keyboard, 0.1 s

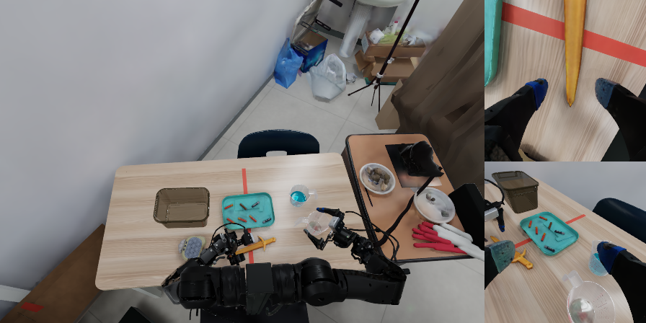R 268 1021 374, -78 20 59, 59 -8 80, 93. L -17 1205 305, 28 95 12, 35 1 -94, 55. Camera 1244, 0 85 53, 100 0 0

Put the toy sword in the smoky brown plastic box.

L> a1 f1 w1 x1
